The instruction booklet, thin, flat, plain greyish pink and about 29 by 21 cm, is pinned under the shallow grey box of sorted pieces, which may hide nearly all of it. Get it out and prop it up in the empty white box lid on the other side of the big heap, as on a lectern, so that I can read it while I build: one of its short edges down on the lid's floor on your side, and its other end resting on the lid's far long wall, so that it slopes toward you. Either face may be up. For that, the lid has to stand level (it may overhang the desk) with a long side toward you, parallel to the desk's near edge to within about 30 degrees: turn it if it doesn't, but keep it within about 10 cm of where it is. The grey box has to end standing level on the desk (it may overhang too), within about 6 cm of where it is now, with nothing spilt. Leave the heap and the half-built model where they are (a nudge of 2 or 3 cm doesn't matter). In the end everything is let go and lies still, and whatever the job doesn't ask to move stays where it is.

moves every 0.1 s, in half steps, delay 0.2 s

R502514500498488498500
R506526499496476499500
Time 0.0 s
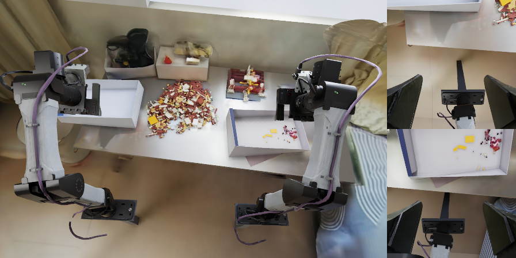C562 R586661346504588547600499494087 L410661353503589546600501493087

R508538501493460497493
R510538502497452496493
R509542505497444496492
R507544505498440498500
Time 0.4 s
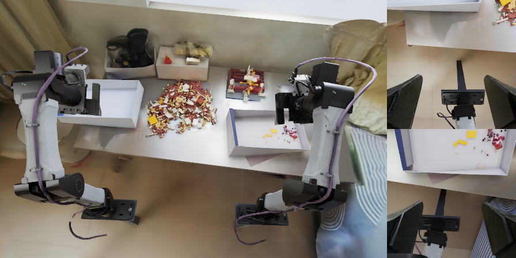C562 R588667344499591541600498506081 L410661353503589546600501493087

R507542507498438498494
R507544507498438498500
R505548509496438499493
R505550507496438501495
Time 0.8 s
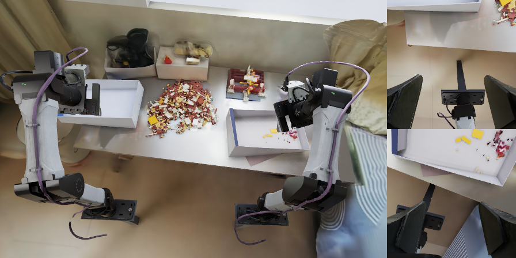C562 R590674344491593536595497532074 L410661353503589546600501493087

R507550505496438501494
R509550503494440501500
R507550503494440501494
R506552501494440501495
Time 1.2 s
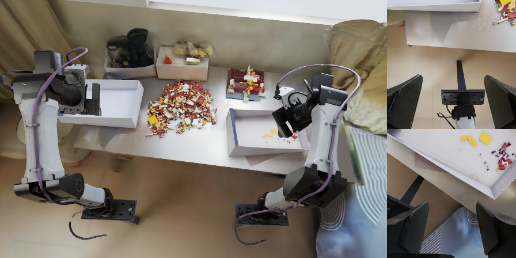C562 R591683344483595528582498557066 L410661353503589546600501493087

R506554499492440501493
R506552497492440501500
R506552499492440503494
R507552495492440503500
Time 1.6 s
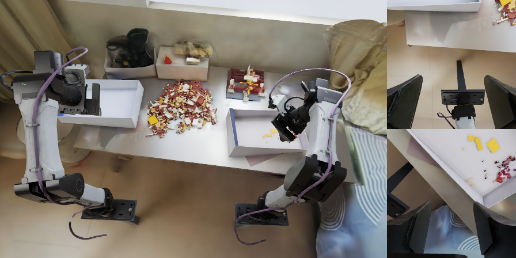C562 R593691345479596518563499578058 L410661353503589546600501493087

R509554493490442501494
R509552493490442501500
R509538493492458501500
R509534491492462499500
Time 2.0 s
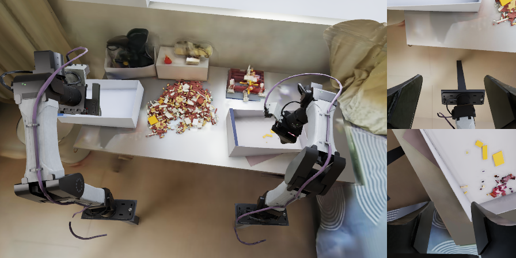C562 R595699345475597508539502592051 L410661353503589546600501493087

R508530489492466499500
R506530487490466499500
R504528487490472501500
R504526487490474501493
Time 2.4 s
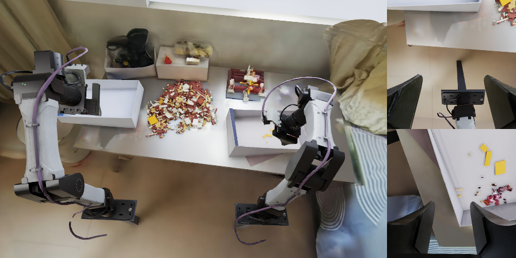C562 R596703345476597503523503597051 L410661353503589546600501493087

R502524486490476501493
R502524486490478501495
R502524486488478502500
R500522486488480502500
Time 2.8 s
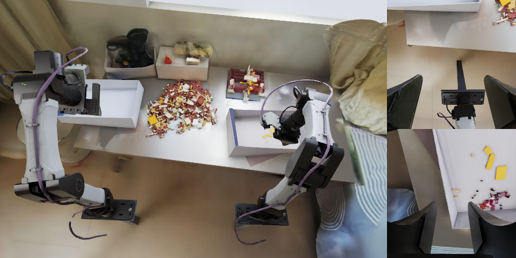C562 R597706345477597499513504599044 L410661353503589546600501493087

R498516484490486503500
R496510484490490503500
R494506485490494503500
R494504485492496503500
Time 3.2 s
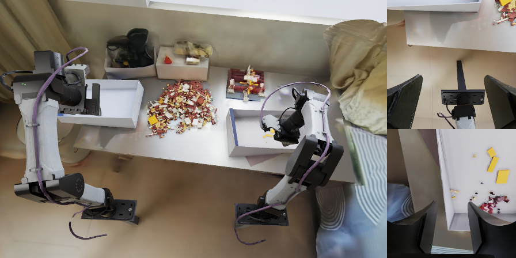C562 R598708345478598496506505600044 L410661353503589546600501493087

R494504485491496505500
R494506485491496505500
R493504483491496505500
R491504483491496505500
R491504483491498505500
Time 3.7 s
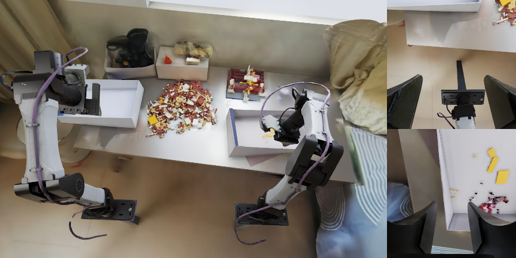C562 R598708345478598496505505600044 L410661353503589546600501493087

R491504483491498505500
R493504483491498505500
R493504483491498505500
R491504483491498505500
R485518478491498505530
R480530473491498505530
R475546471490498503518
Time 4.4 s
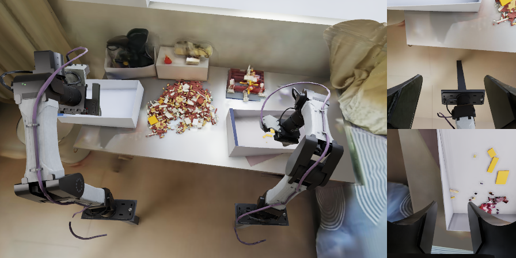C562 R598709345478598496505505600055 L410661353503589546600501493087

R477548479
R476550489
R479550493
R483544494
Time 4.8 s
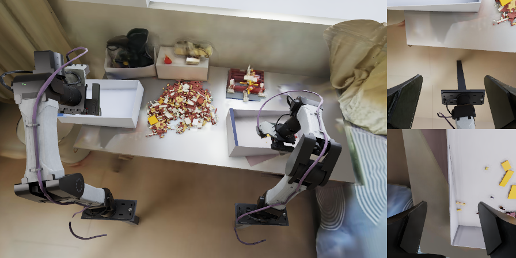C562 R595718341477597491503510599073 L410661353503589546600501493087

R483540494
R485534496
R485532492
R487520492
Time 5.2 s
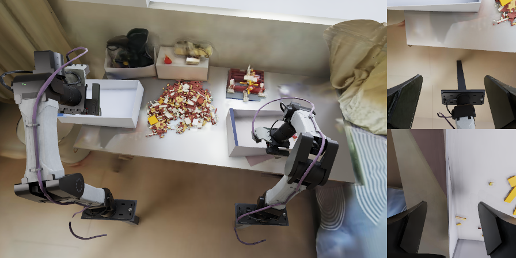C562 R593726341478597493503508600073 L410661353503589546600501493087

R489510492
R491502491497502505460
R490502487495502505460
R490502485493502505460
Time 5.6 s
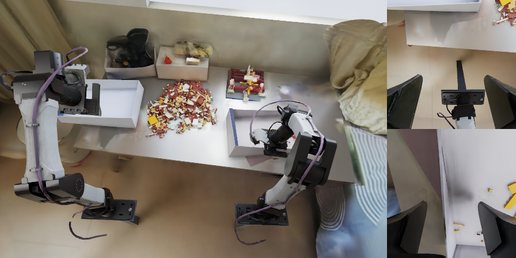C562 R593728342479598495503506600057 L410661353503589546600501493087

R489500483493502505466
R489500481493502505473
R487500484493502505494
R489500481491502505500
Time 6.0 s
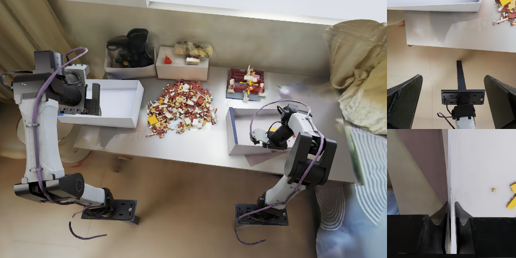C562 R593728342479598496504505600004 L410661353503589546600501493087

R489500481493502505500
R489500481493502505500
R489470481491502505497
R491440483491502505497
R500414484493506505497
R510396484495512505497
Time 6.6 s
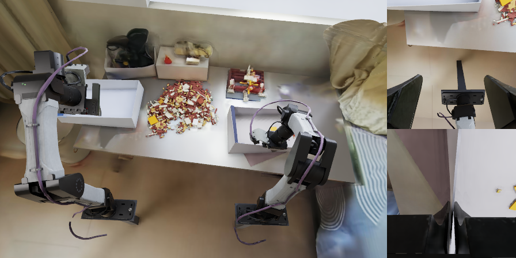C562 R593727342478598495504506600004 L410661353503589546600501493087

R529408477493526505497
R548420469493542505497
R560440467493552507497
R560458469491554507497
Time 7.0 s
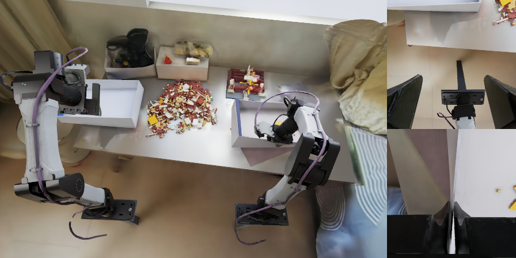C562 R599717344479598498512505599004 L410661353503589546600501493087

R557470477491554509497
R554480484492556511497
R549488489492556511497
R545488491494558513497
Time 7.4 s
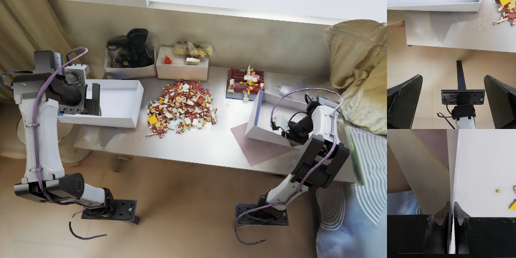C562 R612712343481598504539504592004 L410661353503589546600501493087

R540488498496558513497
R539488504498558512497
R538490509498560512497
R536490513500560512497
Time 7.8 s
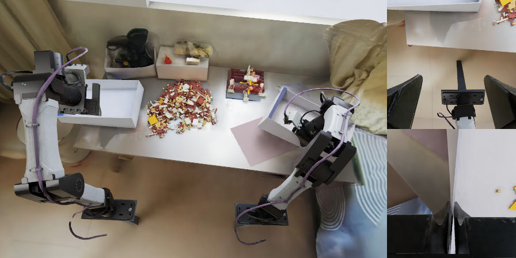C562 R622712343482598508562505578004 L410661353503589546600501493087

R537492517499560510497
R537492519501560510497
R538494525501560508497
R538494527503562508497
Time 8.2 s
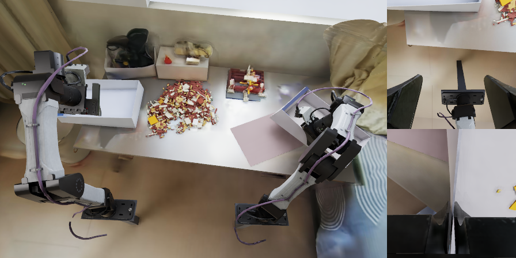C562 R629713345483598512581507558004 L410661353503589546600501493087

R541496530505562507497
R543494530505562505497
R545498530505562505497
R547500531505562505497
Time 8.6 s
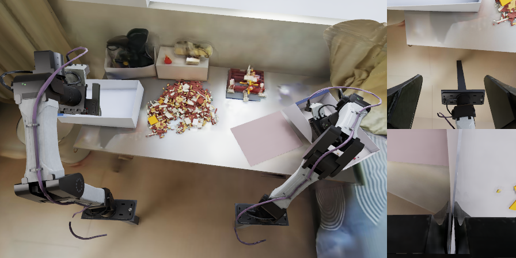C562 R636713348487598516594507533004 L410661353503589546600501493087

R540518526505556505497
R534530521505546503497
R520528515503532504497
R513530508503520504497
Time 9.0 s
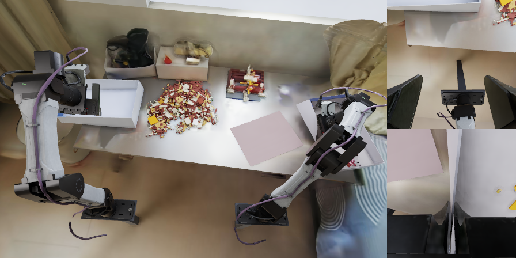C562 R642716352491598520599508508004 L410661353503589546600501493087

R507534503501512504497
R504536499501508504497
R504528499501508504497
R504526499500506502497
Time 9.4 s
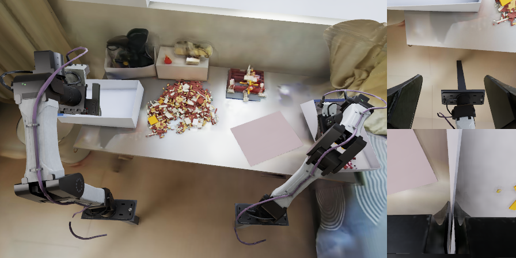C562 R643720353492597521600508501004 L410661353503589546600501493087

R506524499500506502497
R504526497
R504524497
R504526497
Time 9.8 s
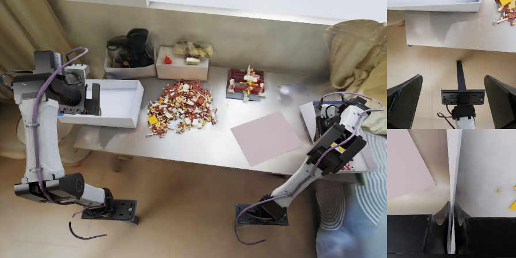C562 R643723353493597522600507501004 L410661353503589546600501493087

R504520497499504504540
R504516497499504504540
R501512496499504504529
R501512494499504504500
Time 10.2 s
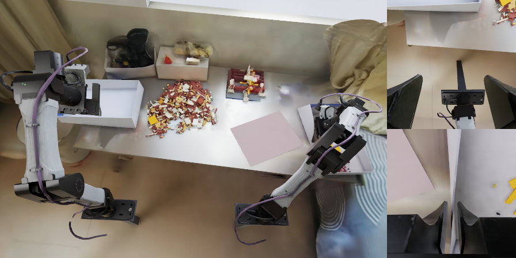C562 R644724354494597523600507501041 L410661353503589546600501493087

R499512492497504505500
R497512490497504507500
R497512490497504507500
R497512490495504507500
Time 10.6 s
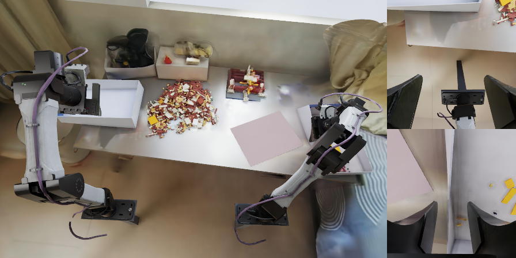C562 R644724354494597523600506501043 L410661353503589546600501493087

R497512490495504507500
R497512490495504507500
R497512490497504507500
R499512490497504507500
R499510492497504505500
R497508492497504505500
R497508494497504505500
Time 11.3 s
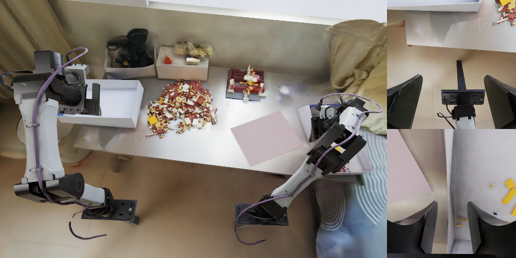C562 R644725354494597523600507500043 L410661353503589546600501493087

R497508494497504505500
R497508494497502505500
R497508494
R497508494
R497506494
R497506494
R497506494
R497506494
R497506494
R497506494
R497502494
R497498494
R499498496
R499498496
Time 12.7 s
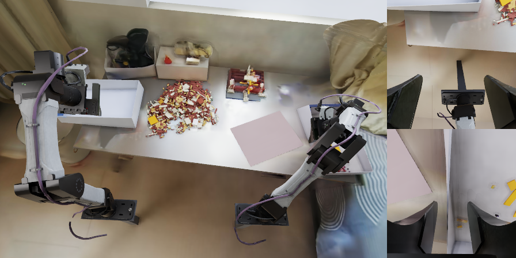C562 R644726354493597522600507500043 L410661353503589546600501493087

R497498496
R499496496
R499496496
R497496496
R499496496
R497496496
R497470496
R499444496
R498422498500504502500
R493412497500506502500
R480426501502520502500
R471438508504534499500
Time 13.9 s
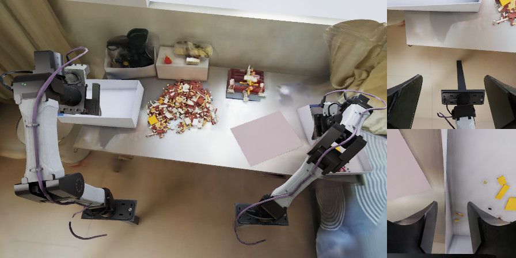C562 R646718356495597524600505499043 L410661353503589546600501493087

R464452517507544495500
R466452527512548488500
R470452541517550481500
R481454551523552476500
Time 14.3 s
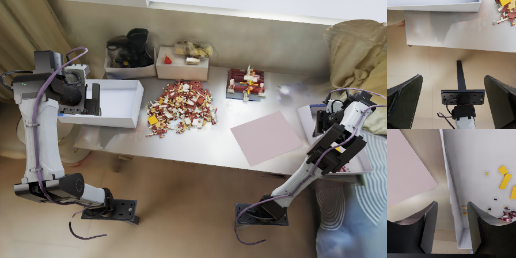C562 R642716356497597522598507481043 L410661353503589546600501493087

R490458552524554474500
R492460552524554474500
R494458555524554474500
R494456555526556474500
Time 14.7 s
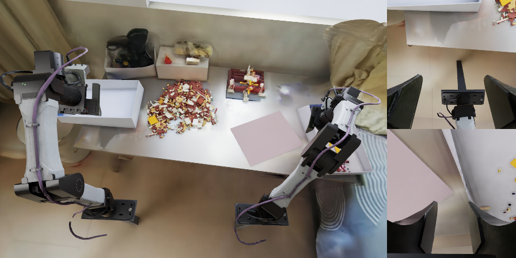C562 R637716361510596525591502459043 L410661353503589546600501493087

R494454553526556472500
R494454552526556472500
R496456551528556472500
R497458551528556472500
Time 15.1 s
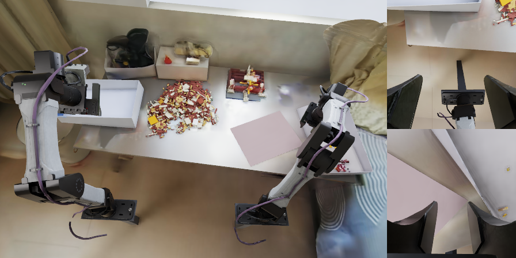C562 R634717368524594525578496438043 L410661353503589546600501493087

R499466547528558474500
R501470546528558472500
R506498540526554474500
R509524533525552476500
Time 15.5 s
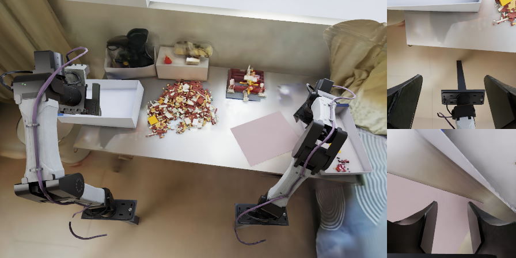C562 R632717374539589523560494420043 L410661353503589546600501493087

R513520522519538481500
R517530520516528483500
R517534520514520486500
R513538516512516488500
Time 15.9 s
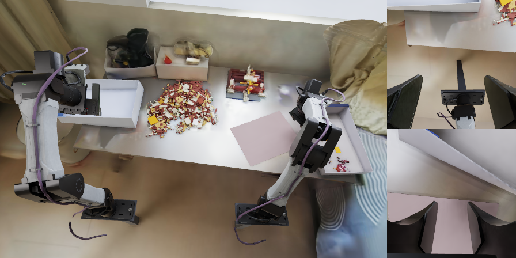C562 R632722376550585519543496410043 L410661353503589546600501493087

R509534517510512488500
R509524517508508489500
R509516519509506491500
R507514517507504491500
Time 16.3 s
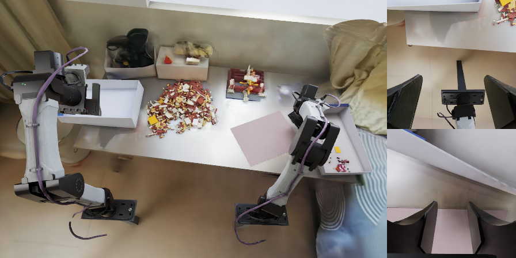C562 R633729376552583518537496407043 L410661353503589546600501493087

R506516513507502491500
R503516510505502493500
R503516510505502493500
R504514512505502493500
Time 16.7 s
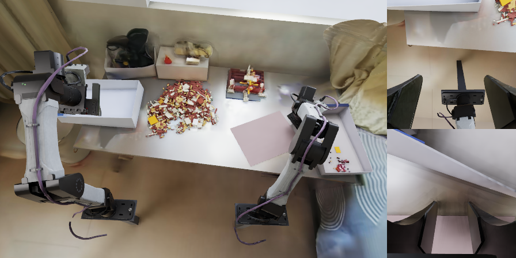C562 R633732377553583518536497407043 L410661353503589546600501493087

R503514508503502493500
R501514504501502494500
R500514500
R498514500
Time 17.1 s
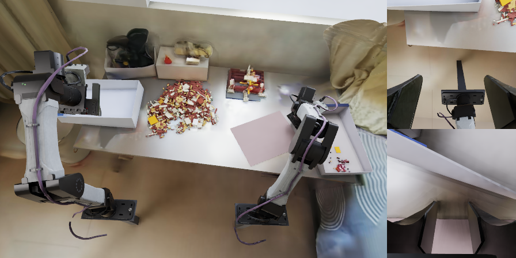C562 R634732378554581520536499407043 L410661353503589546600501493087

R498514498
R498514498
R498514498
R498514498
R498514498
R496514499
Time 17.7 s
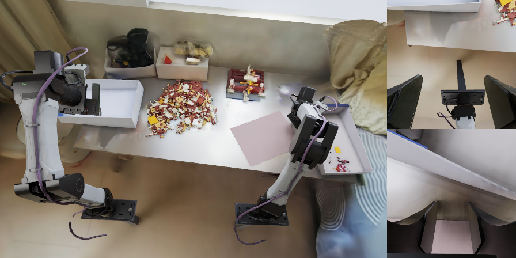C562 R634732378555581520535499406043 L410661353503589546600501493087

R495514497
R495514495
R495514493
R495514493
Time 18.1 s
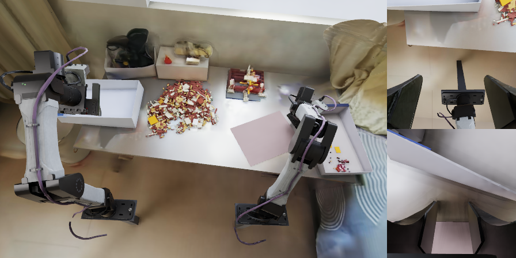C562 R635732379557579521535499406043 L410661353503589546600501493087

R488510490
R484506486
R473510482
R462512477495498505500
R451516471493498509500
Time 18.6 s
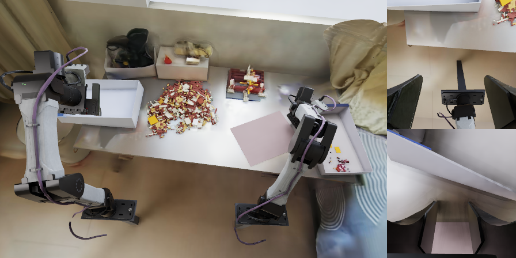C562 R635732379559578521534499406043 L410661353503589546600501493087

R440518464492500513500
R425520457490500518500
R411524449489500520500
R402526442487500524500
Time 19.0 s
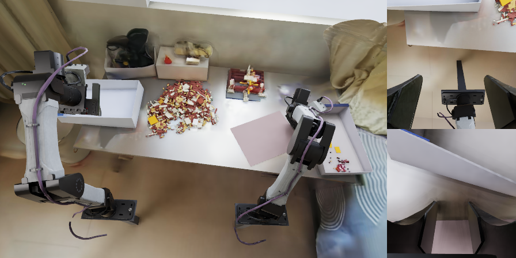C562 R632731378562575521532500405043 L410661353503589546600501493087

R395528435486502526500
R393528431484502529500
R388528426482502529500
R385528422480502531500
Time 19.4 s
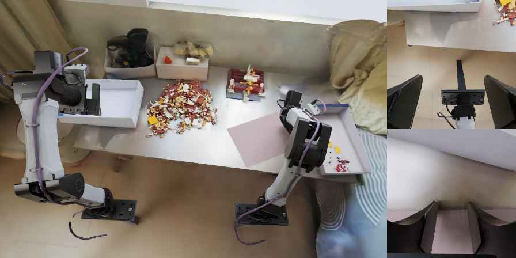C562 R624731375562575521530503404043 L410661353503589546600501493087

R389530421478502532500
R408528427478502530500
R414530428476502530500
R418530427476502530500
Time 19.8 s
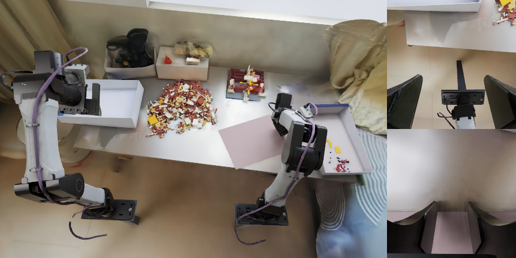C562 R614731372561577521527504404043 L410661353503589546600501493087

R418530427476500530500
R420530427476498530500
R425530428476498528500
R429530430474496528500
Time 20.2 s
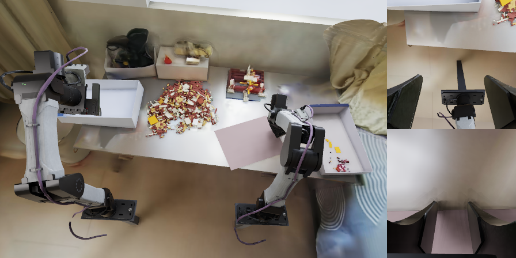C562 R609731370560578520524506403043 L410661353503589546600501493087

R431530431474496528500
R431530431474496528500
R431530431474496526500
R433530431474496526500
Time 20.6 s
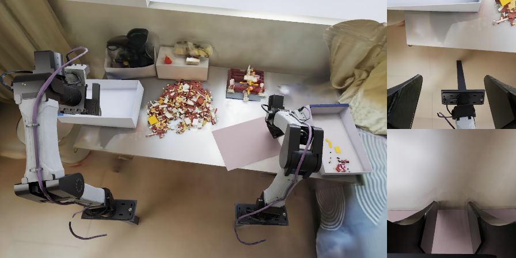C562 R606731369559579519523506403043 L410661353503589546600501493087

R440530434476496526500
R444530436476496526500
R448530437476494526500
R448530437474494526500
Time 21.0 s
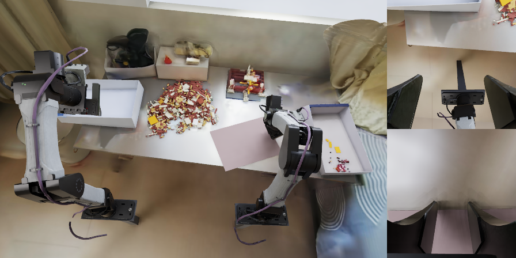C562 R604731368558579519522506403043 L410661353503589546600501493087

R448530439474494526500
R448530439474494526500
R448530439474494526500
R448530439474492526500
R448530439474492526500
R448530439474492526500
R448530439474494526500
R448530439474492526500
R448530439474492526500
R500500500500500500500
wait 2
R495504497
R479514483487494508500 L512506496503504504500
R461524469476488516500 L523510494507508507500
R445528456467484521500 L535514491509510509500
R433532445457480527500 L537506488516510512500
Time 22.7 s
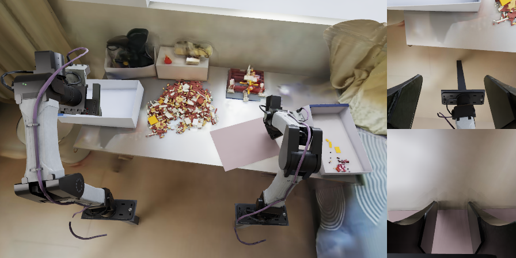C562 R604731368559579519522506403043 L412663353503589545600501491087

R416532436460482530500 L535502491522508513495
R406530427464486530500 L536504495522506513495
R396528425470492531500 L534506497522506513495
R389526420472498532500 L533506501522504513500
